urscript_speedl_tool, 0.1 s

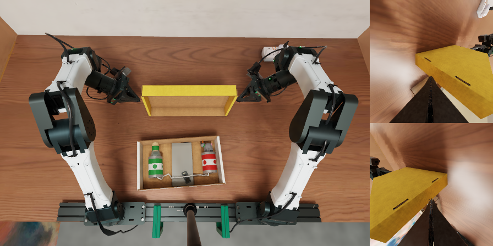R 215 689 332, -72 68 -14, 69 71 -12, 0. L -169 692 331, 74 66 -11, 67 -73 15, 0. Camera 790, 1 95 32, 100 -1 0

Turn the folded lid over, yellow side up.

speedl(in_tool([0.000, -0.002, -0.003, 0.00, 0.00, 0.00]), a=5) # right
rq_move(255) # right
speedl(in_tool([0.000, -0.001, 0.006, 0.00, -0.03, -0.01]), a=5) # left
rq_move(255) # left
